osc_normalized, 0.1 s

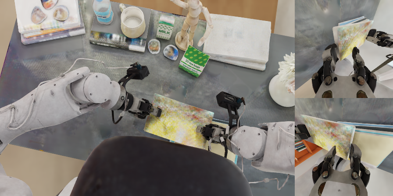R 254 -165 125, 13 42 -90, -4 -90 -43, 44. L 282 10 128, -5 -69 -72, -6 -72 70, 45. Camera 185 7 1025, 15 3 -99, 19 -98 0

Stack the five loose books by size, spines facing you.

[-0.026, -0.081, -0.001, 0.006, 0.005, 0.011, 0.31, -0.039, -0.081, -0.002, -0.002, 0.004, 0.016, 0.30]
